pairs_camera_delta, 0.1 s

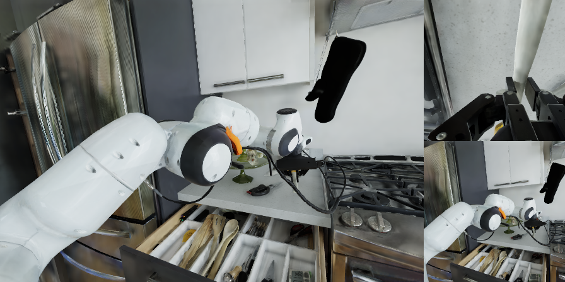R 371 168 849, 32 80 51, -91 11 40, 15. Camera 416, -9 -98 -17

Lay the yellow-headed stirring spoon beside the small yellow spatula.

position x=-1 y=+2 z=+0 rotation rx=-0.1 ry=-0.1 rz=+0.1 grip=-15
